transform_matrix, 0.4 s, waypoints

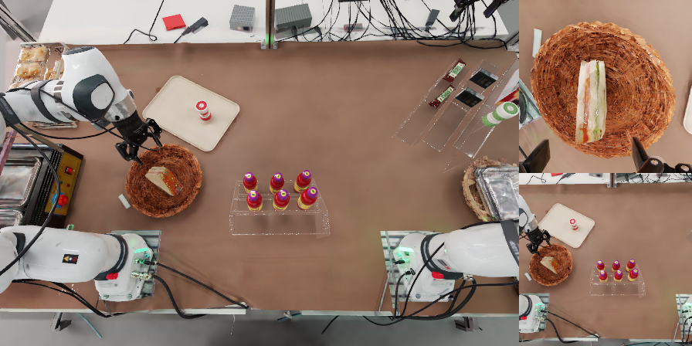R 321 -103 185, -34 -11 -93, 84 -47 -26, 88. Camera 2 -492 932, 32 2 -95, 1 -100 -2
matrix: 0.415 0.843 -0.343 0.321 0.874 -0.474 -0.108 -0.103 -0.254 -0.255 -0.933 0.185; gripper: 0.088

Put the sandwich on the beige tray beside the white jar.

matrix: 0.423 0.841 -0.338 0.287 0.870 -0.481 -0.108 -0.105 -0.253 -0.248 -0.935 0.103
